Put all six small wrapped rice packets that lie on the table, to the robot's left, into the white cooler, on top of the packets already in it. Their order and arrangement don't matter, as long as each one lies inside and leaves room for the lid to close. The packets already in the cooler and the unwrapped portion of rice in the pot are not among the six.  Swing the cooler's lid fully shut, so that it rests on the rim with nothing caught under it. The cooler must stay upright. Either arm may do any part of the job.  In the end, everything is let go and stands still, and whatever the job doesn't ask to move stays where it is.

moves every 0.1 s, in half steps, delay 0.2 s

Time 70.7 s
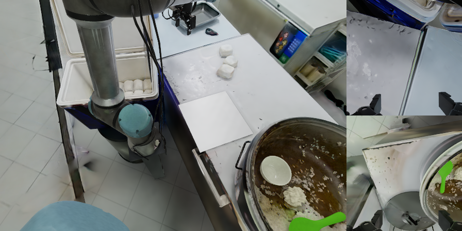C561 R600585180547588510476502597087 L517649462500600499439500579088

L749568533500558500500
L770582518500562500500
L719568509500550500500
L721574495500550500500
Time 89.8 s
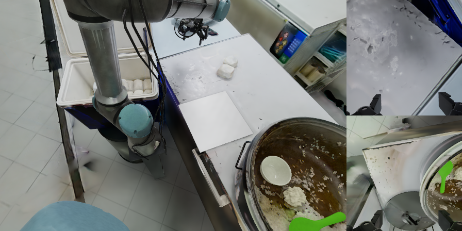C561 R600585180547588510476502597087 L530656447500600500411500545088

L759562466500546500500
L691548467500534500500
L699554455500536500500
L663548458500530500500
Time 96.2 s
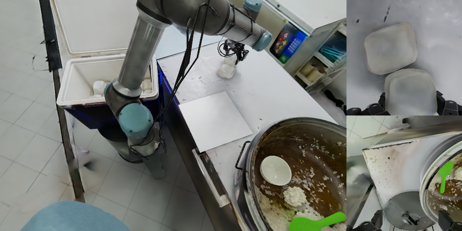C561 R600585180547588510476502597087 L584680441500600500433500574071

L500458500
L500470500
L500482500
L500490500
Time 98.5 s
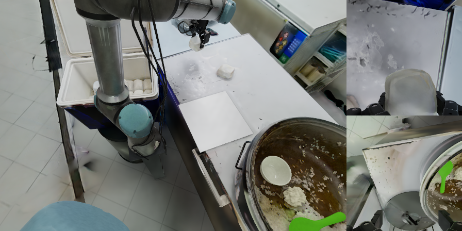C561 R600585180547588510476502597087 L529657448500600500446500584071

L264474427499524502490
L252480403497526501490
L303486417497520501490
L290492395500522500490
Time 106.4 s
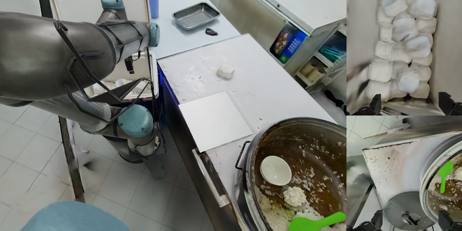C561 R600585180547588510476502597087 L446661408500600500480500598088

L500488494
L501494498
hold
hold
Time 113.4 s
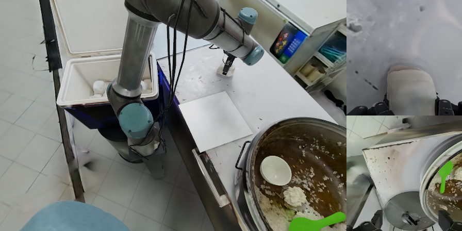C561 R600585180547588510476502597087 L575682423499600500547501588060

L502446501
L502454501
L502466501
L502478501
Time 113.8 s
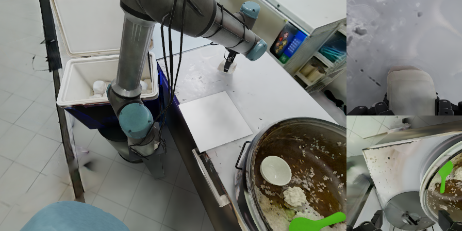C561 R600585180547588510476502597087 L575676423499600500547501588060

L502486501
L502492501
L502494501
hold
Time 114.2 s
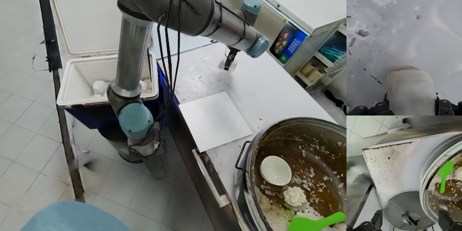C561 R600585180547588510476502597087 L575673423499600500547501588060

hold
hold
hold
hold
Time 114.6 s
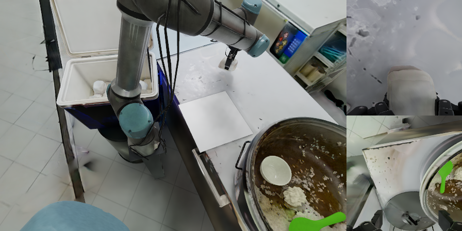C561 R600585180547588510476502597087 L575672423500600500547500588060

L492500503500496500490
L471492512500486500490
L435482525500472500490
L389468538500452500490
L342456547500434500490
L297446550500414500490
L260440545500398500490
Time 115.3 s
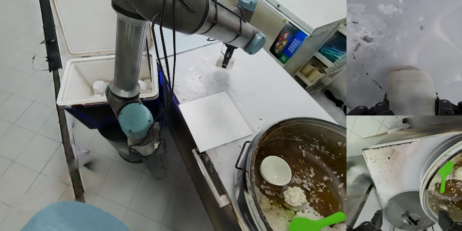C561 R600585180547588510476502597087 L569670426500600500537500593060

L305452531500416500490
L282452519500406500490
L259452505500396500490
L225452489500378500490
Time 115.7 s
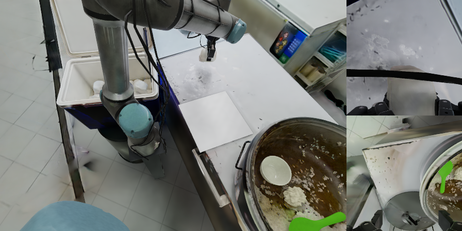C561 R600585180547588510476502597087 L544664431500600500501500600060

L277464485500402500490
L265466467500392500490
L257472444498386499490
L240476422498374499490
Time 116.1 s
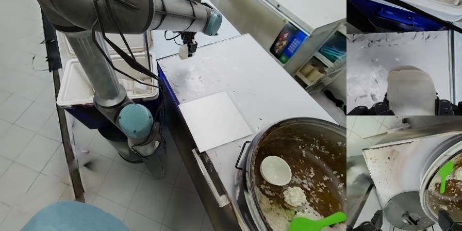C561 R600585180547588510476502597087 L515658432500600501458500591060

L295484431498398499490
L297490415497394501490
L305496401499394502490
L305502386499388502490
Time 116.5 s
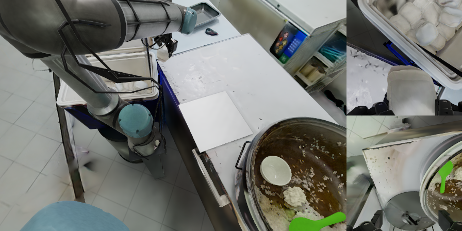C561 R600585180547588510476502597087 L487654425500600500421500562060

L313506378500386500490
L332510378500394500490
L361514387500406500490
L391514402500424500490
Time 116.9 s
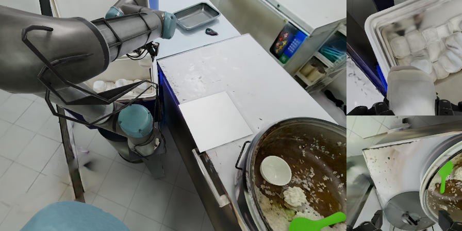C561 R600585180547588510476502597087 L464654412500600500402500521060

L424512427498444499490
L453510452498464499490
L473508471498478499490
L485506483500488500490
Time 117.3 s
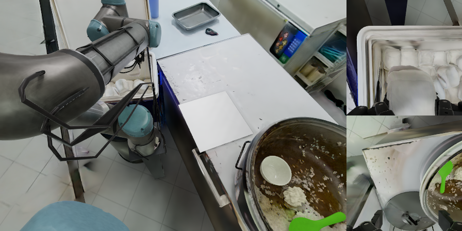C561 R600585180547588510476502597087 L450655401500600501401500487059

L493504491
L496502494
L497502497
hold
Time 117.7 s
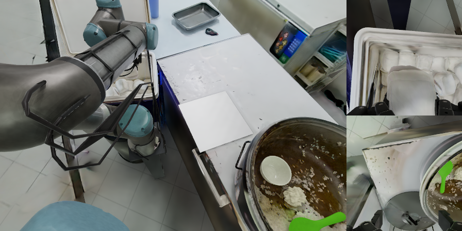C561 R600585180547588510476502597087 L447656398500600500402500480059

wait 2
L498508504
L492526510
L485554515
L472588521
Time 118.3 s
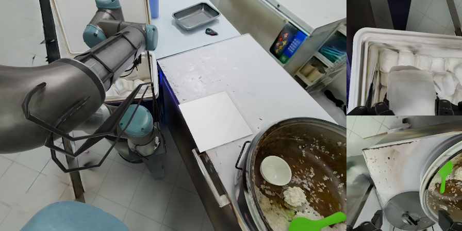C561 R600585180547588510476502597087 L447656398500600501402500480060

L462618519
L451644514
L443658502
L440662488
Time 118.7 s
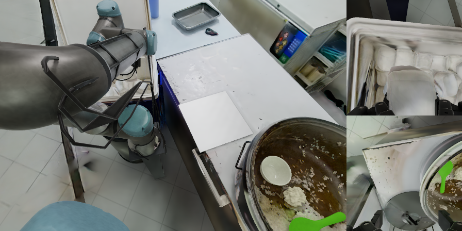C561 R600585180547588510476502597087 L444665400500600501402500480060

L440656473
L444640463
L453616461
L465584466
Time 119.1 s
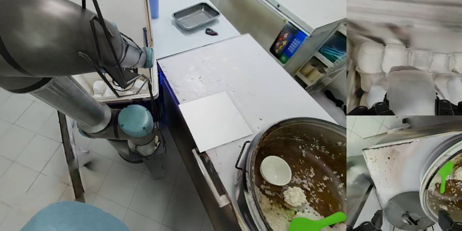C561 R600585180547588510476502597087 L437684400500600501402500480060

L478554476
L486530486
L494516493
L499508497
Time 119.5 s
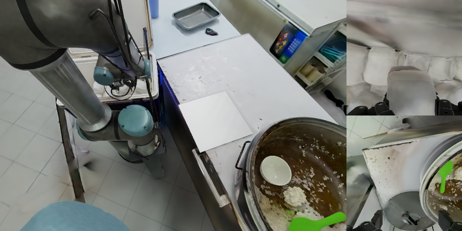C561 R600585180547588510476502597087 L432696396500600501402500480060

L501504498
hold
hold
L502506501
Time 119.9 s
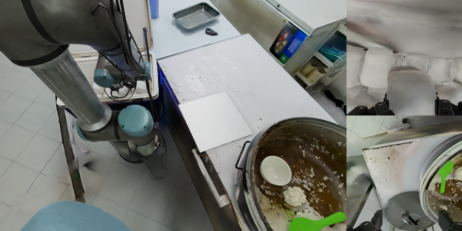C561 R600585180547588510476502597087 L431697395500600501402500480060

L502510501
L502512501
L500514500
L500514500
L500514500
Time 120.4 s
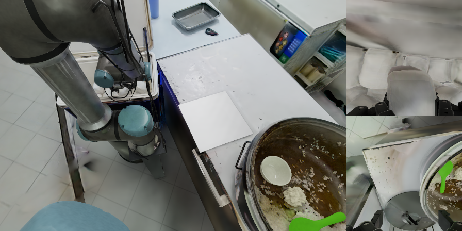C561 R600585180547588510476502597087 L431698395500600500402500480059

L500512500
L500510500500500500529
L500510500500500500529
L500506500500500500529
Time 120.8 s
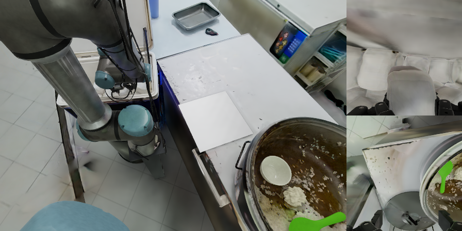C561 R600585180547588510476502597087 L431700395500600500402500480059

L500504500500500500529
L500492500500500500528
L500480500498500499514
L500480500
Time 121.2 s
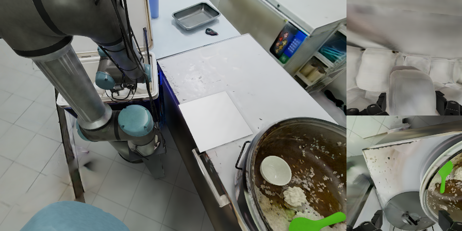C561 R600585180547588510476502597087 L431701395500600500402500480081

L501484503
L501490503
L501494503
L499496502
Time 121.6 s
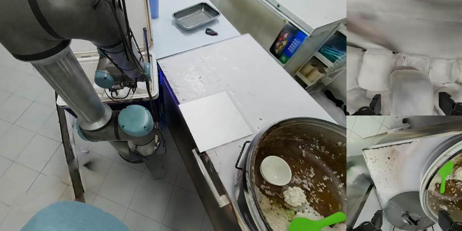C561 R600585180547588510476502597087 L431699395500600500402500480088

hold
hold
hold
hold
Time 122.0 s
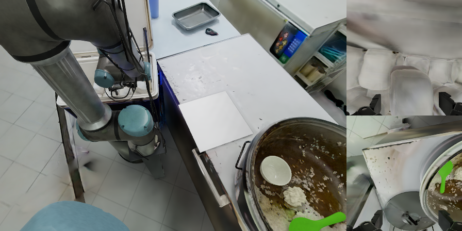C561 R600585180547588510476502597087 L431699395500600500402500480088

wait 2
L503496503
L509486515
L521468533
L535446551
L552418567
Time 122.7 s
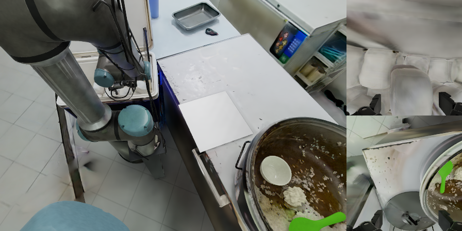C561 R600585180547588510476502597087 L432698395500600500402500480088

L567392578
L583362582
L596336577
L607312566
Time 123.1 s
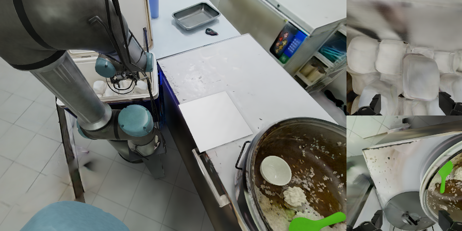C561 R600585180547588510476502597087 L437689403500600500402500480088

L613290547
L614276524
L609268498
L600266473
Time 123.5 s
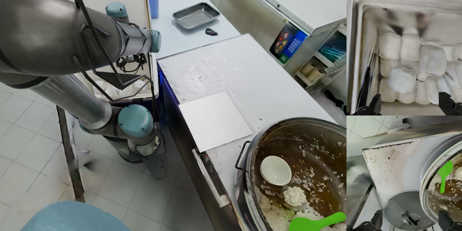C561 R600585180547588510476502597087 L447671411500600500402500480088

L588274450
L573288433
L558308424
L541336422
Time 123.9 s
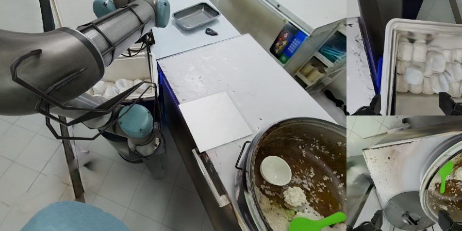C561 R600585180547588510476502597087 L462640410500600500402500480088

L528368429
L517406444
L511440463
L507466479
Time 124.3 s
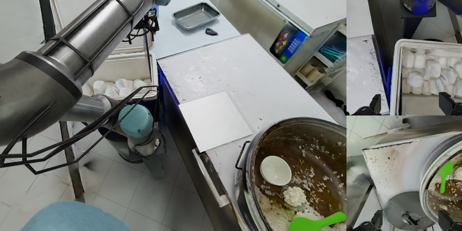C561 R600585180547588510476502597087 L467619402500600500402500480088

L505482489
L502492494
L502496496
hold
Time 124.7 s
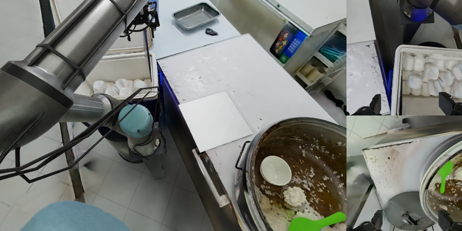C561 R600585180547588510476502597087 L468614398500600500402500480088

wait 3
L498502504499502502500
L497498512495508507500
L494494524490516513500
L490490539483526521500
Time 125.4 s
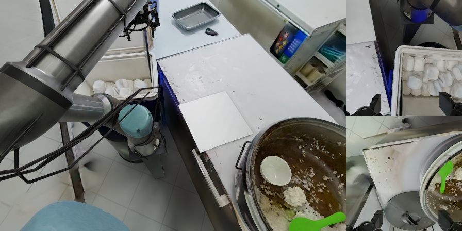C561 R600585180547588510476502597087 L468613398500600500402500480088

L487486557474538530500
L484482574467550538500
L485480593457560545500
L486478611449572550500
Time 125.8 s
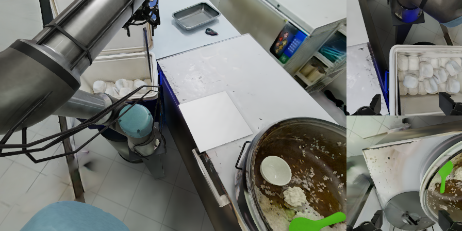C561 R600585180547588510476502597087 L467612402492599494401491490088

L490480628439580553500
L495484646427588554500
L504490662419594555500
L514500675409598553500
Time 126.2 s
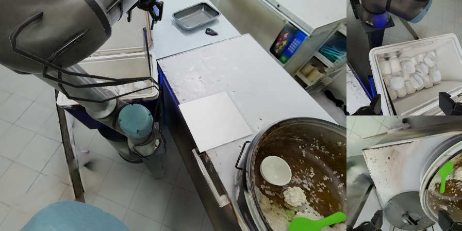C561 R600585180547588510476502597087 L466610414468593480406473522088

L524512686400598552500
L534528694393598548500
L543542698387594546500
L552558697382590544500
